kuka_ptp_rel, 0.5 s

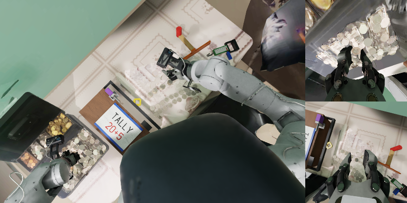R joints -59 -39 49 -114 -39 0 50, 440 -124 191, 50 50 -71, 71 -71 0, 36. L joints 65 -3 -17 -117 0 27 -21, 219 394 49, 21 0 -98, 1 -100 0, 22. Camera 190 20 1054, 15 -5 -99, -32 -95 0

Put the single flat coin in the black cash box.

R: GRIP(36.2)
L: PTP_REL {A1 0.31, A2 -1.64, A3 0.35, A4 1.82, A5 0.53, A6 -0.23, A7 0.42}
L: GRIP(0.0)
